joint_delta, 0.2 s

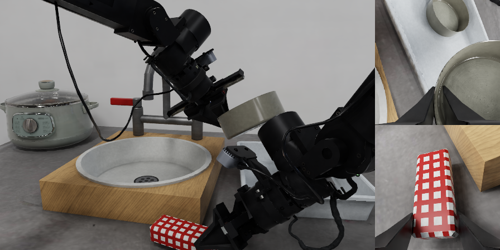R joints 39 83 26 8 -32 -13, 187 -35 30, 7 76 -65, 91 -32 -27, 46. L joints -38 108 91 -32 14 -29, 373 -48 157, 32 -58 -75, -33 -81 49, 7. Camera -215 -75 311, 95 17 -26, 18 -98 0

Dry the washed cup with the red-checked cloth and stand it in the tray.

R498514496516495496460 L458580593470406567493
